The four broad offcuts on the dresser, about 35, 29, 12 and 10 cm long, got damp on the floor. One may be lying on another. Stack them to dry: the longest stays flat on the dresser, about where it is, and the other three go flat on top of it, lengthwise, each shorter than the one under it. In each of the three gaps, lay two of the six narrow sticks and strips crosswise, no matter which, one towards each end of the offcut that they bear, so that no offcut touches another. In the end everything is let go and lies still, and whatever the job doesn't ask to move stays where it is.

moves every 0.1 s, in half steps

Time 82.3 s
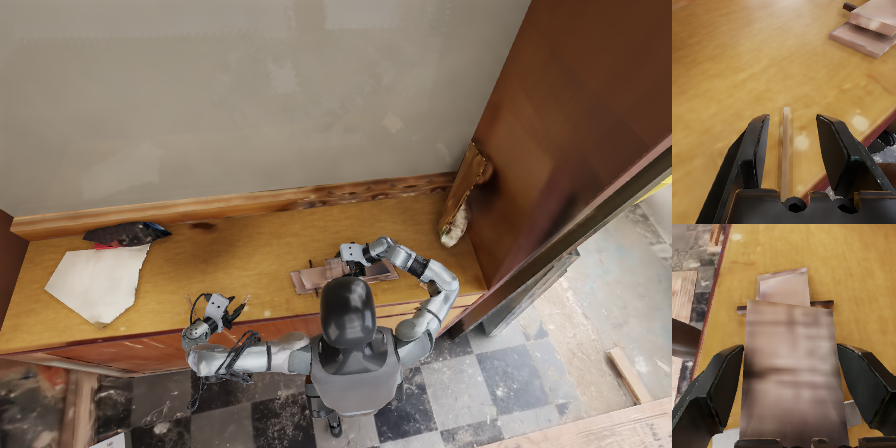C562 R496756349422561488485501599069e567726325 L421764325547552571583499445035e427707276

R500500500502496502490 L478508487
R498502500502496502490 L479508485
L482504488
L484502490
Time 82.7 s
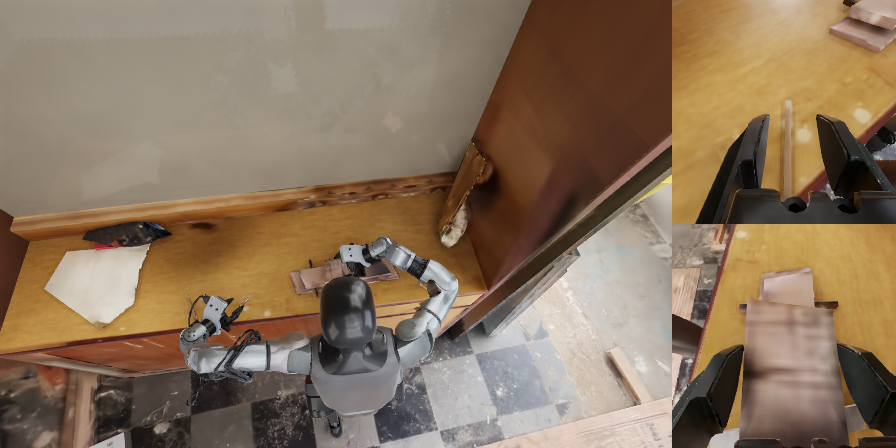C562 R496756349422561486482500598069e567726325 L420765324548552571583499445035e427708277

R501496504 L485502493
R501496504 L485502495
R502496502 L487502495
R502496502 L489502494
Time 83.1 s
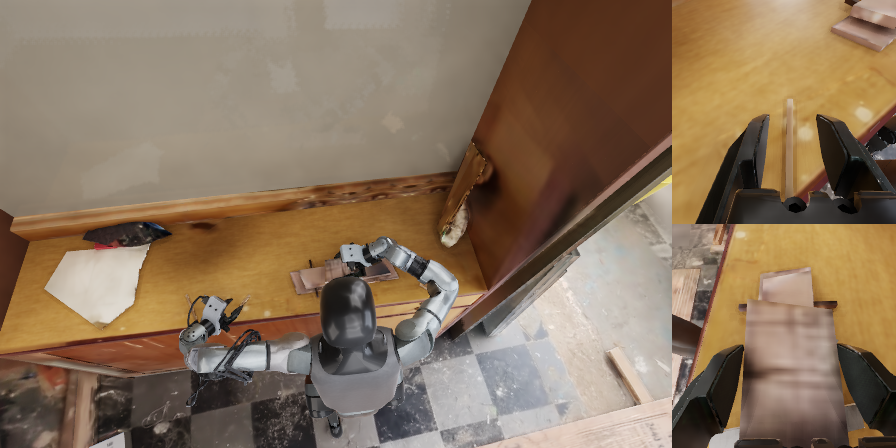C562 R496756349422561486483500598069e567726324 L419765324547552571584500445035e427708277

L491502494
L493500496
L494498499
hold
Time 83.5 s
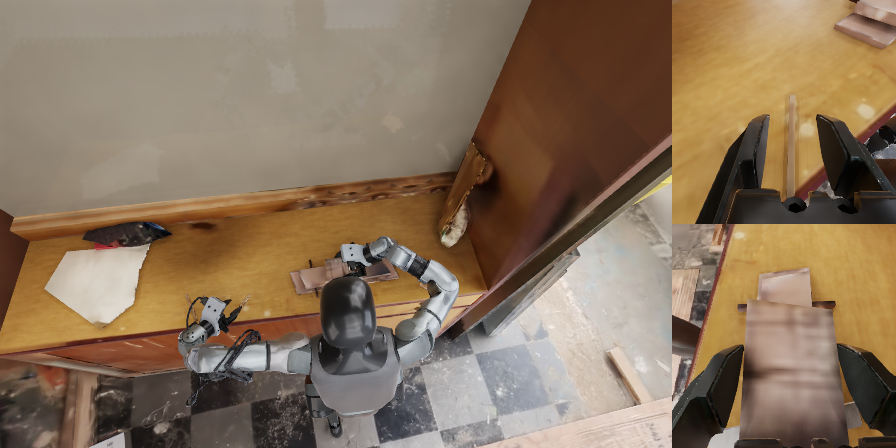C562 R496756349422561487483499599069e567726324 L418765324545553572584500446035e427709277

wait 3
R500508500 L505516505500502500491
R500518500 L510530512500504500491
R498516500 L508526510500504500495
R500518502 L506522509
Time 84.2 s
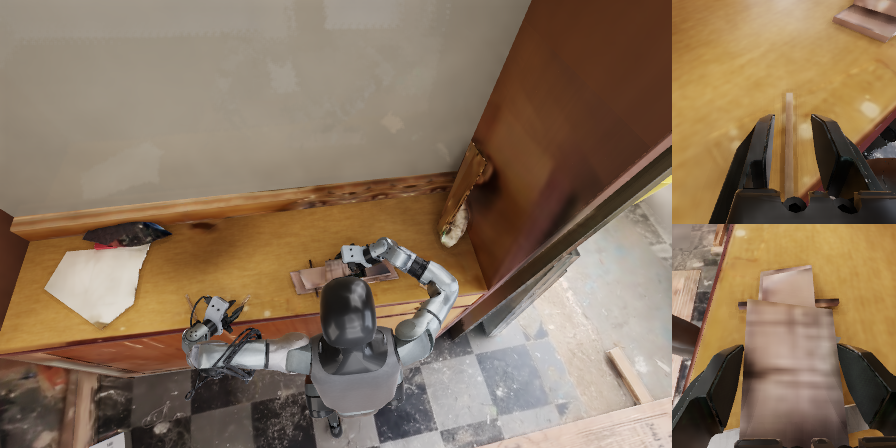C562 R496758349421560486482500598069e567727324 L420769325547553570583499445027e426711279

R500516502 L506520509502502502500
R500516500 L508522510
R500514500 L504518509500504500500
R498512500 L505514507
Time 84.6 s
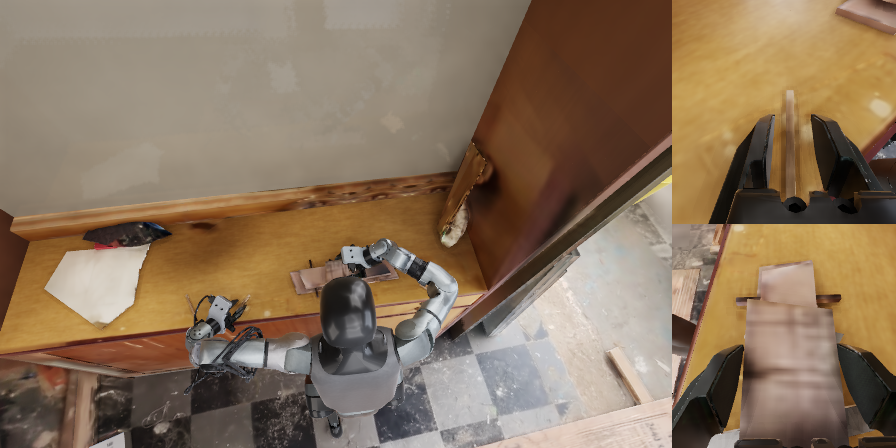C562 R496760349421560486483500598069e567728324 L421773326548553570583500444027e425714281

R498510500 L503512507
R498510500 L504512503
R500512500 L503514505
R500512500 L503514505
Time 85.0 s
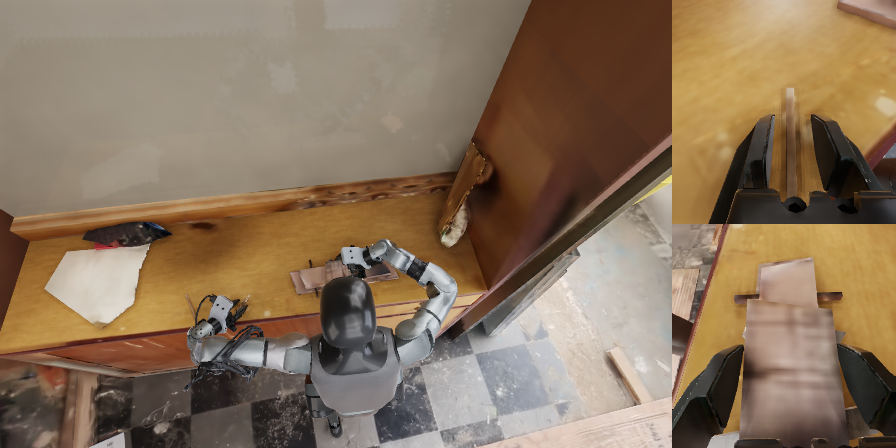C562 R496761349421560486483500598069e567729324 L421775327549553569582499443027e425715282

R500510500 L503510505
R498506500 L501504504
R498504498
R498504498
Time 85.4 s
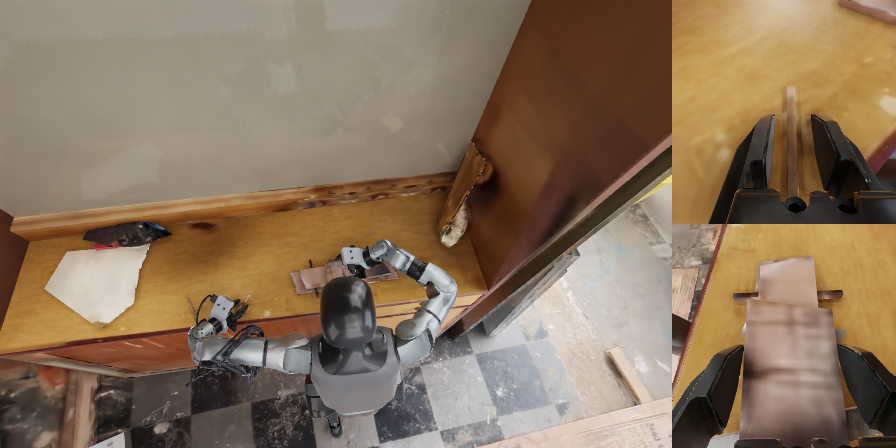C562 R496762349421560486483500598069e567729324 L421775327549553569582499443027e425716283

hold
hold
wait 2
R500502500500500500514 L502500500500500500472
R500502500500500500514 L502500500500500500472
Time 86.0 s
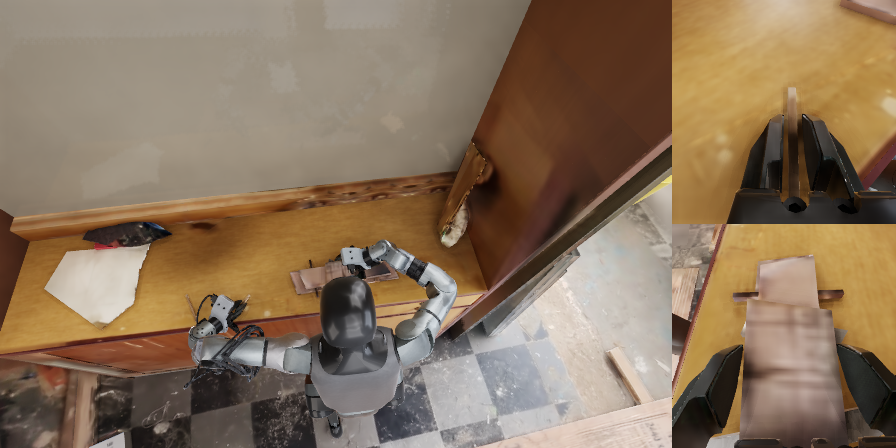C562 R496762349421560486483500598075e567730324 L421775328548553570582500443009e425716283

R500500500498500500511 L502502498500500500487
L502502498500500500495
L500500498500500500495
L502502498500500500495
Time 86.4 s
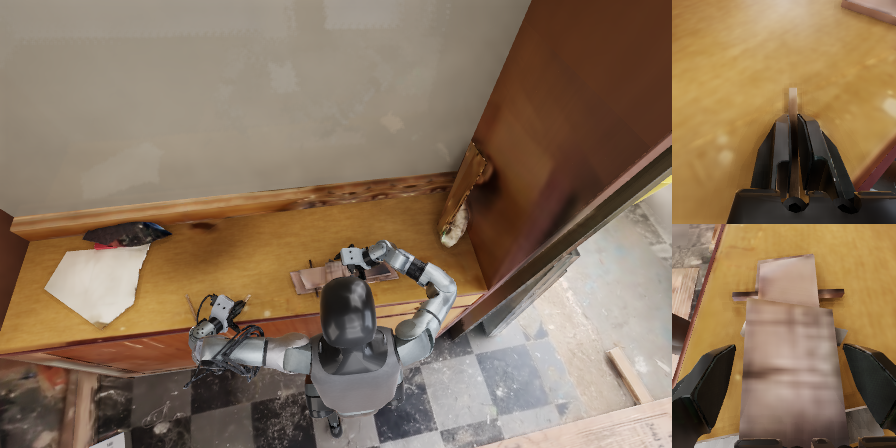C562 R496762349422560486483500599081e567729324 L421775328548553570583500444006e425716283

L500502498
R500484500 L500490498
R502470500 L500480498
R513464505500510500500 L511468506
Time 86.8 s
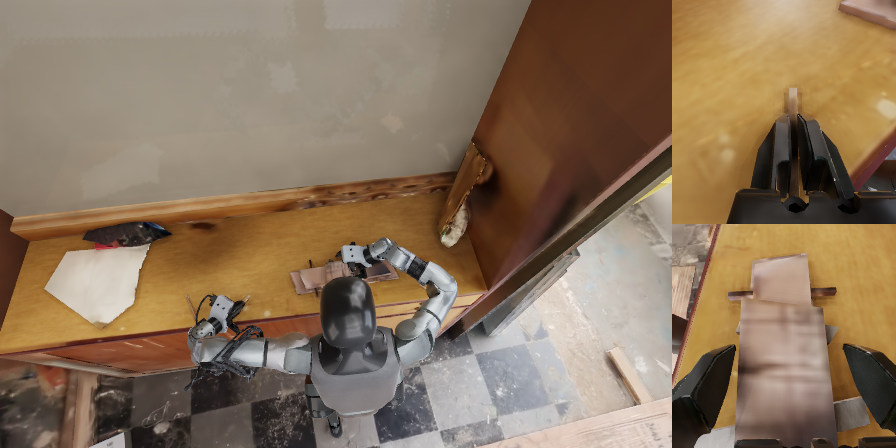C562 R498760351422562488485500599081e568728323 L421773327548553570583500444006e425714281

R520466502500518502500 L519462516503498496495
R532476504499530504500 L541464531504496493495
R538482504499536504500 L557470542506492491495
R523486499499524504500 L545482532504496493495
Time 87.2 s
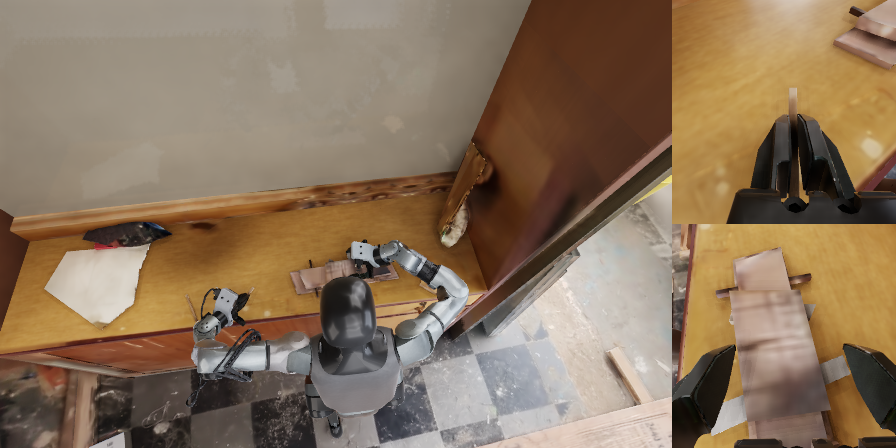C562 R505757353421562503504500600081e573726319 L427767332547550573585499447006e427709277

R521486498499522504500 L550484535506496493495
R530490502499528504500 L555480542507492493495
R527494499500524502500 L548480536505496495495
R525492499500524502500 L552482535505496495495
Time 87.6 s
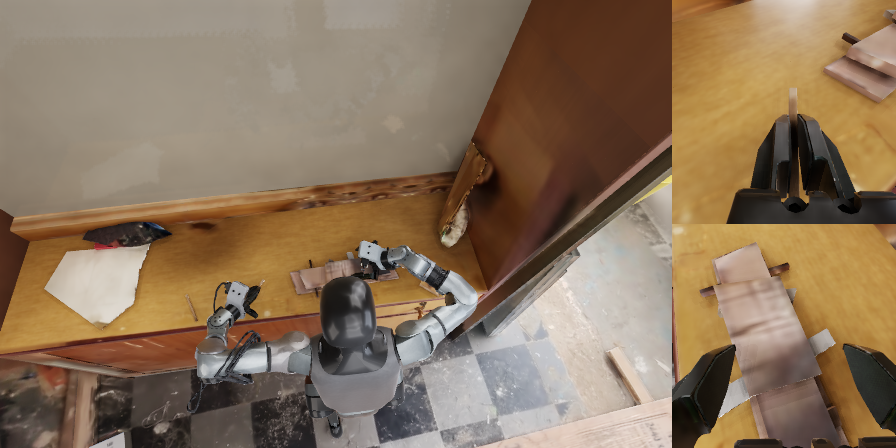C562 R510756354423561516520500598081e578724315 L435765337545547576587497451006e427707276

R530492502502530502500 L559482541505492495495
R527496499500524502500e518504473 L550482533507494495495
R523494497499524504500e516504473 L554482534505494495495
R533494501502530502500 L559480539507492495495
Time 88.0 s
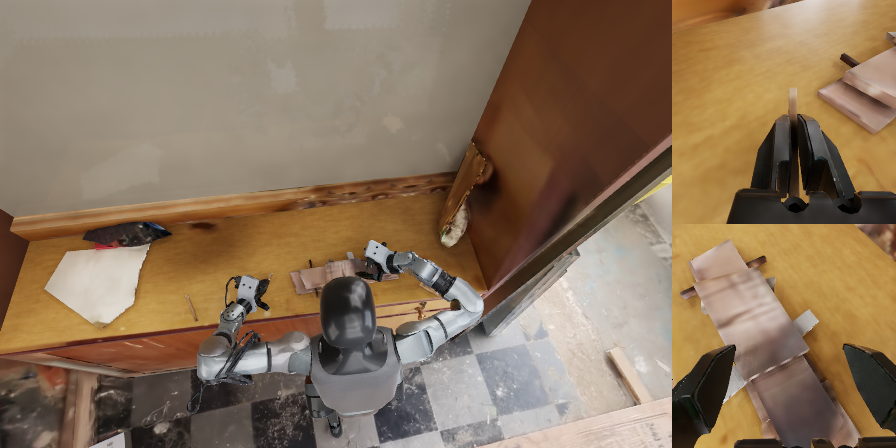C562 R516756355427561530538500593081e581724310 L443763343541544580590495456006e427707276

R527494499500524500500 L555482530505496495495
R527494497502524502500 L558484528505496495495
R535496499500530502500 L561482533505494495495
R544500495500538502500 L574478536505494495495
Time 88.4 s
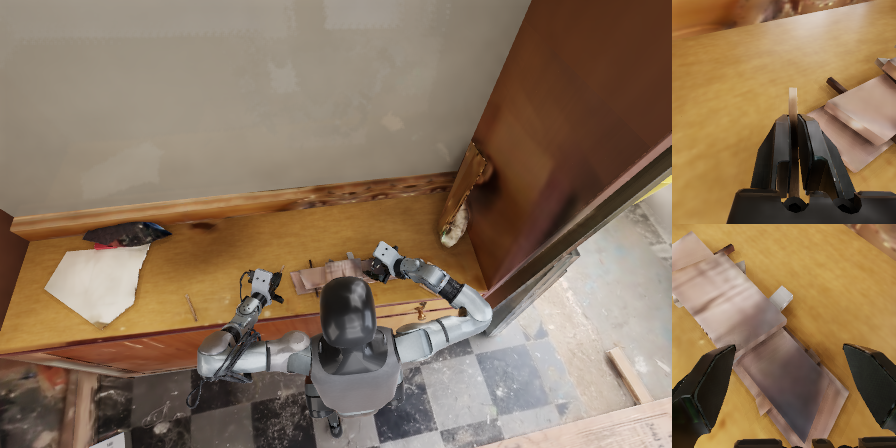C562 R524757356435562544555500583081e584722304 L452762347539542582592493461006e427708278

R542492496501540504500 L575478534505492497495
R542494494503540505500 L574480529503492496495
R542492496504540503500e512490460 L572480527503492495495
R540492496504538503500e510494461 L567480524501492496495
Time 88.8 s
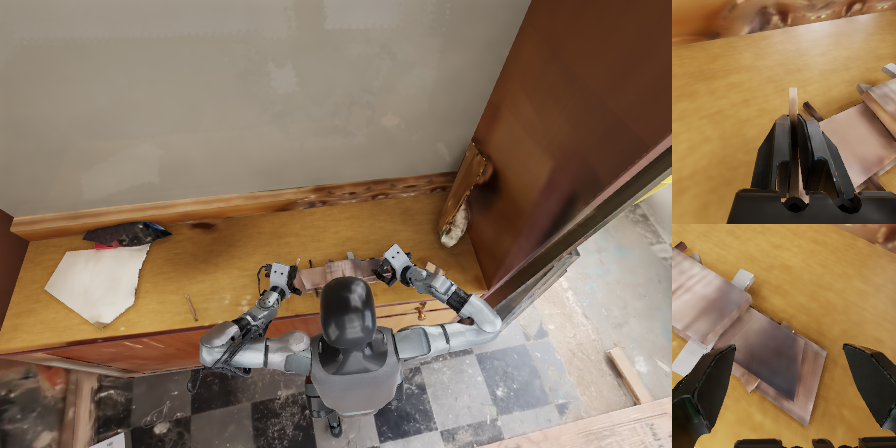C562 R534758355448561559575500566081e587719297 L464760352535541584594491466006e426712284

R542492494504540503500 L565480524501490496495
R543496490502538502500 L565480522501490496495
R538494492504536503500 L566482518501492496495
R541494490504536503500 L562480515501492496495
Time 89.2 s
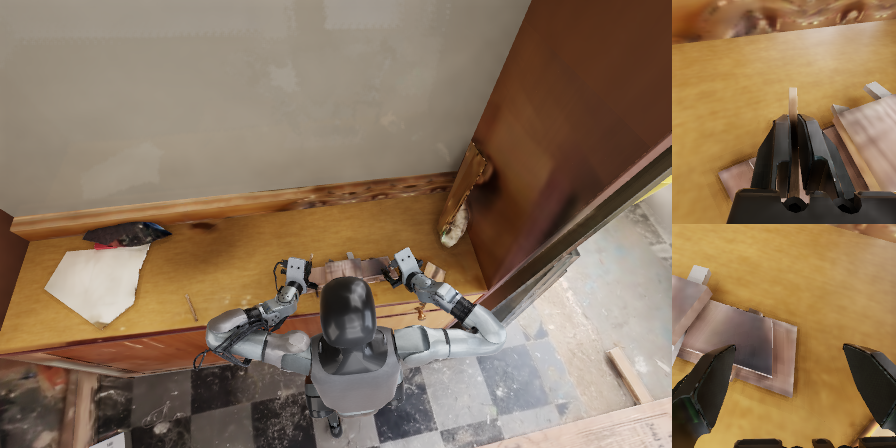C562 R543758354464561571589500545081e588719290 L476759355531542585595489472006e427717294

R544498487502540502500 L562480515500492498495e519542557
R546500485502540502500 L565480513498490498495e526544563
R546500483502540502500 L567476514501490496495
R549502479500540500500 L566470516501490496495
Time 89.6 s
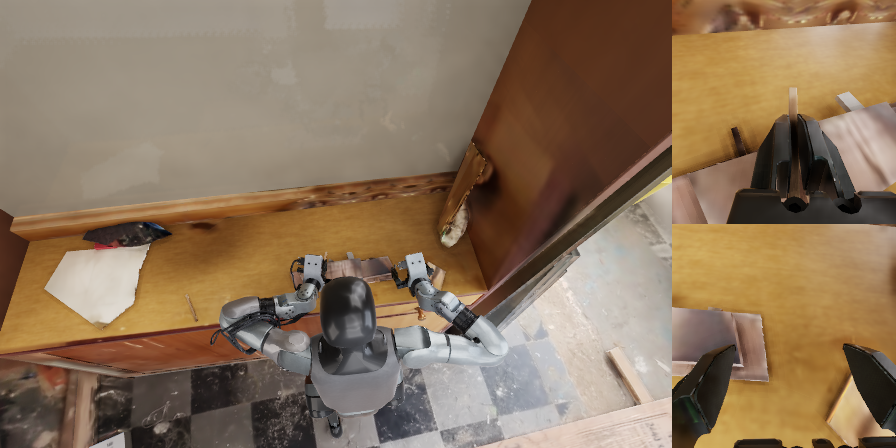C562 R552758352484560578598501520081e588721283 L488759356527545585596486477006e432725306

R550504478500540500500 L565476511498490498495
R548506475500540502500 L563478511496488499495
R549508471498542502500 L564480507496488497495
R545508470498538502500 L562482507495488497495
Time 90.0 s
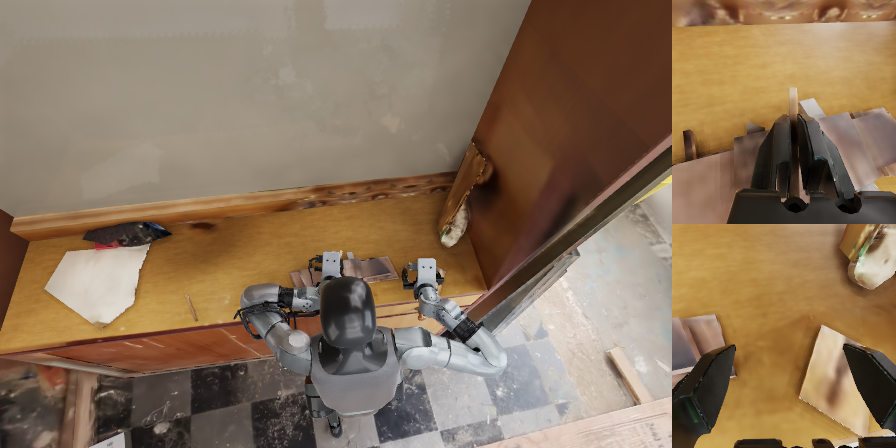C562 R562759348505559580600501493081e587724278 L500758357522550584597485483006e443729317

R541508472498534500500 L554482507495488495495
R530508475498526500500 L542480507497490495495
R525506479498522500500 L529490506499492496495e538518514
R521510478498518502500 L524498505501494496495e527520506
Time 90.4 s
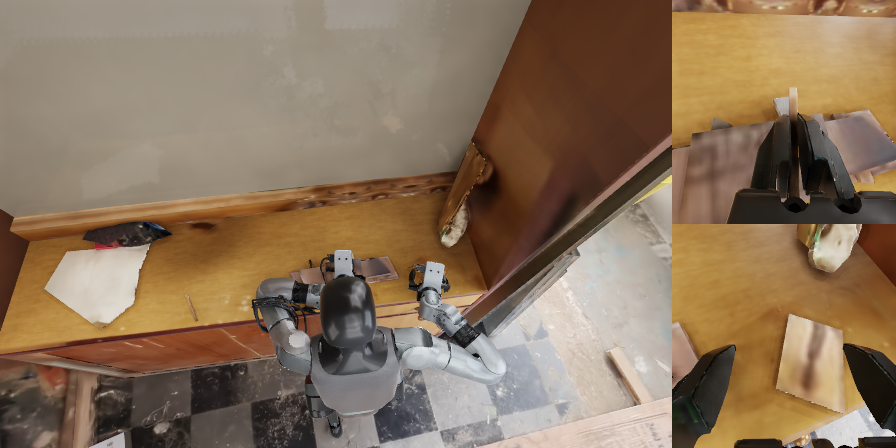C562 R569760345519560578597502476081e587726274 L506759356518554582598484489006e452732322

R517510479498516502500 L522500504
R514506482498514500500 L517492508507498495495
R509506486498510498500 L511496504505500495495
R505508485498506500500 L509496504505500495495
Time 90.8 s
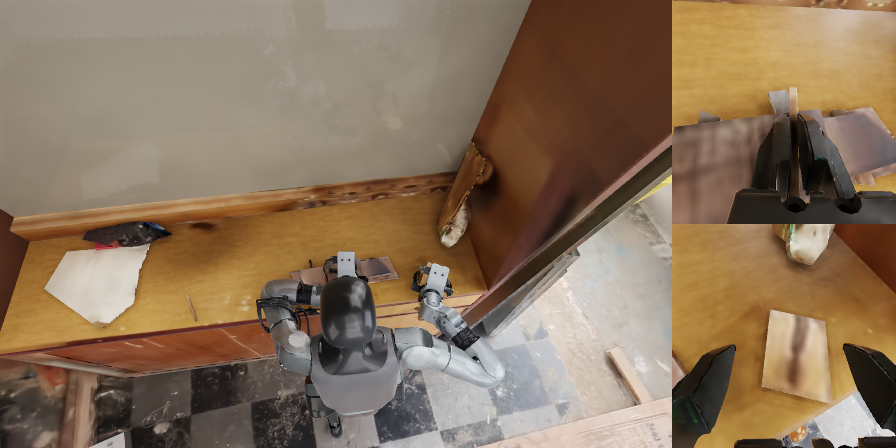C562 R572761343526560576594502467081e586728273 L508762356516555582598484491006e454735322

R503508486498504500500 L509496504505502497495
R502506488498504500500 L509496504507502495495
R502506488498504500500 L509496504507502495495
R500506490 L510496502505502497495
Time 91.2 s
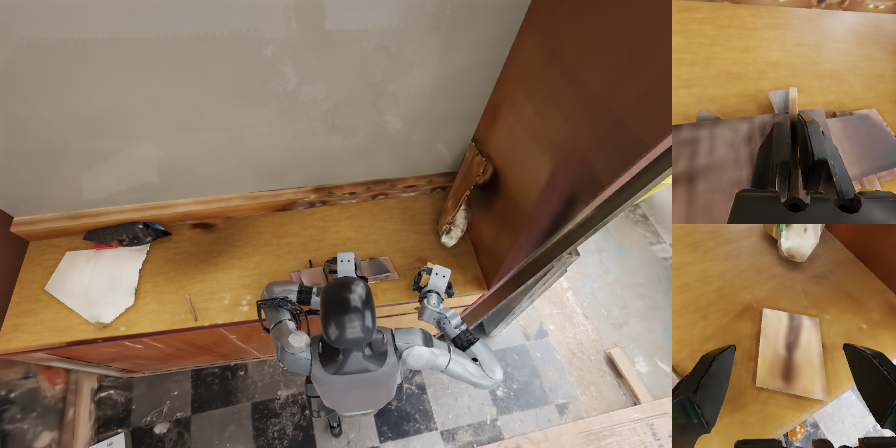C562 R573761342528560575593503463081e585728272 L508763357516553583598483492006e454736322

R498506489 L510496500
R498504491 L511496498
R498504491 L509496498
R495504493 L509494498
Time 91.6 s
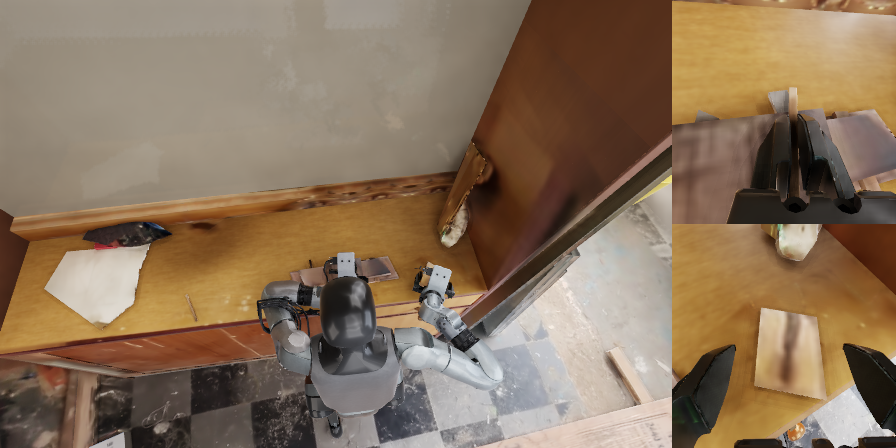C562 R573762342528560575593503463081e585728271 L508763357516553583598483492006e454736322

R495504493 L509494498
R495504493 L509496498
R497502495 L506496499
L506496499
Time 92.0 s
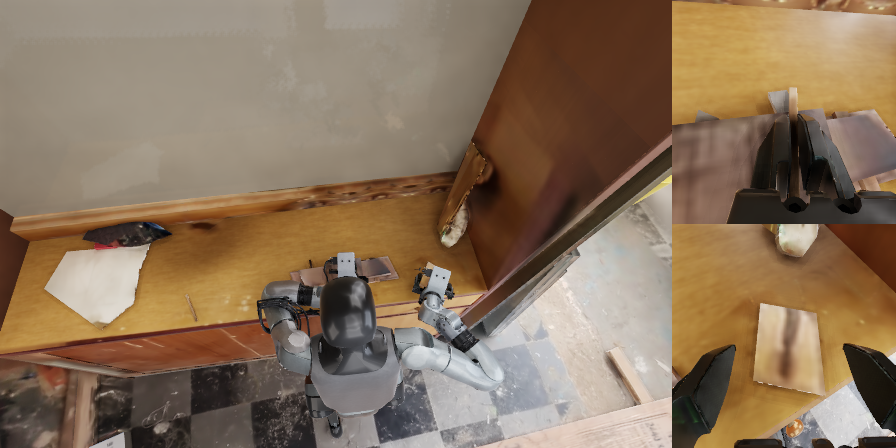C562 R573762341528561574593502463081e585728271 L508763357516553584598483492006e454736322

L506496499
L506496499
L506496499
L504496499
L504496499
L506496499
L504496499
L504496499
L502496500
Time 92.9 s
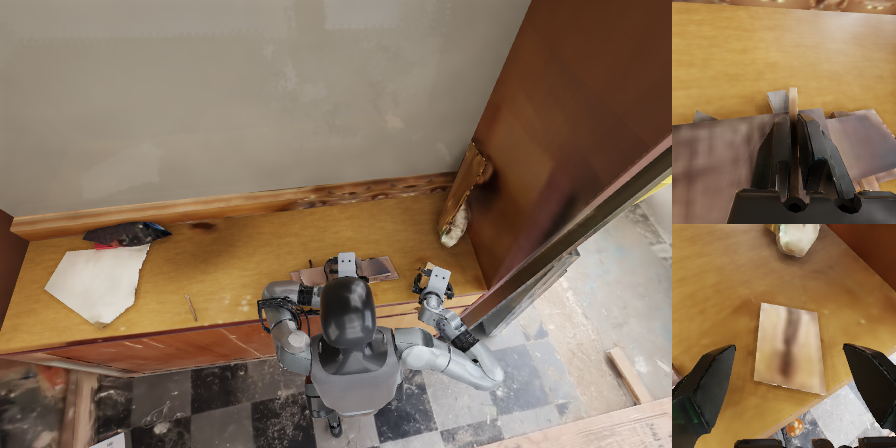C562 R573762341528561574593502463081e585728271 L508763357517552583598483491006e455737322

L502496500
hold
hold
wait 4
L500498502500500498517
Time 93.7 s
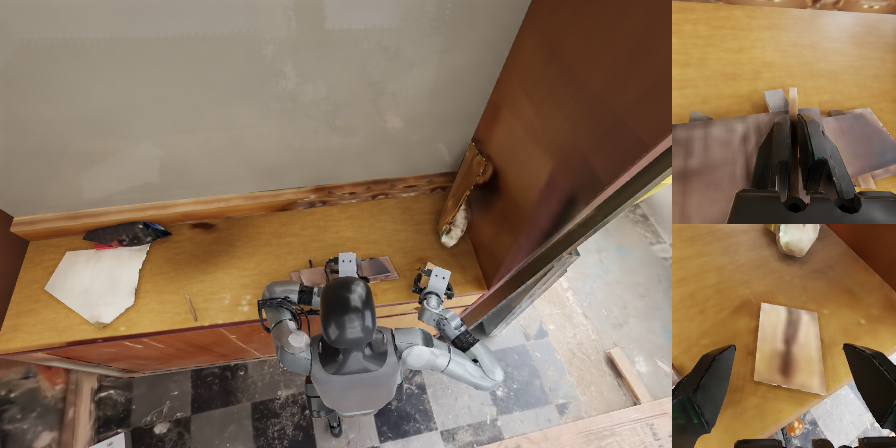C562 R573762341528561574593502463081e585728271 L509763357518553583598483490007e455737322

L500498502500500498517
L498498502500500500512
L500500500
hold
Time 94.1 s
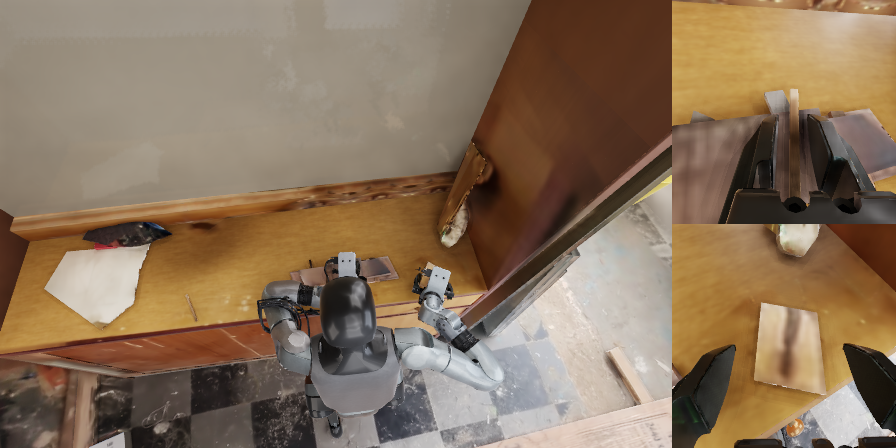C562 R573762341528561574593502463081e585728271 L509762357518553583598482490021e455736322

hold
hold
L500486500
L498472500496500499500
L474472509495490495500
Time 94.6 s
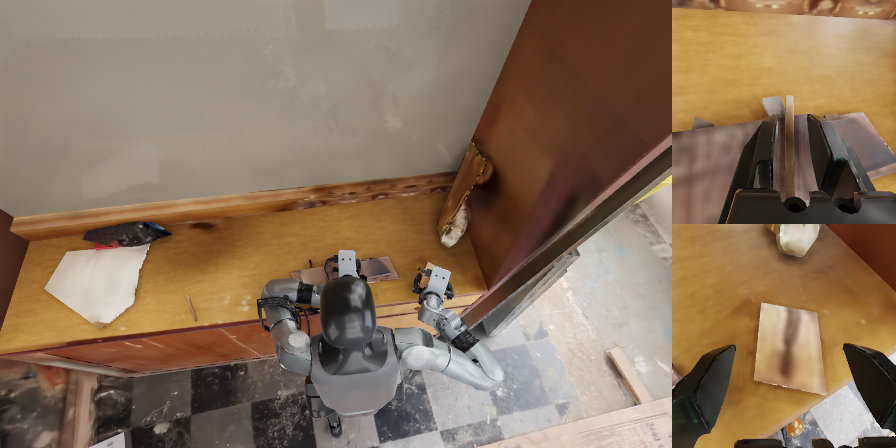C562 R573762341528561574593502463081e585728271 L509759357518553583598482490021e454735322

L447482518494480491500
L429492520494474489500
L425498517495474487500
L427500516497476485500
